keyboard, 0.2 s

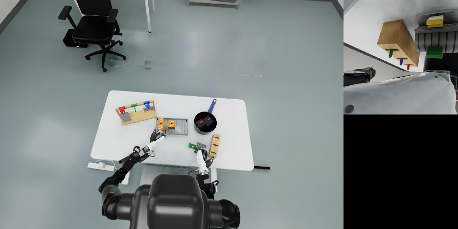R 262 1081 237, 61 64 47, -72 20 67, 76, tips -51 89 195, -52 194 180, -63 128 153, -84 130 144, -104 131 134. L -66 1110 411, 5 41 91, 100 0 -5, 62, tips 39 112 194, 40 194 190, 56 130 159, 76 134 150, 96 137 141. Camera 1147, 2 90 43, 100 -2 0

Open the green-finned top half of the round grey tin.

R> a2 f5 s3 k2 e5 j7 z4 L> z3
